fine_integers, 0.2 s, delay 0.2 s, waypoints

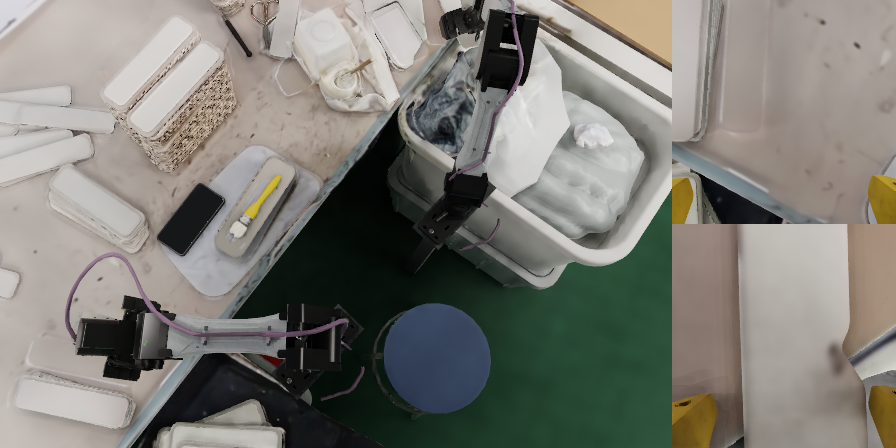R 318 -624 13, 44 -21 -88, -43 -90 0, 77. L 267 467 203, 42 30 -86, 58 -82 0, 90. Camera -66 243 1260, 19 -19 -96, -72 -70 0
31793,-62448,1300,28688,-6510,7381,7696,26736,46651,20349,-27462,-8690,-7549,8960

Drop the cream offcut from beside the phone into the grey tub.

30887,-62100,277,28882,-6525,6822,5818,26750,46661,20422,-27535,-8733,-7594,8954
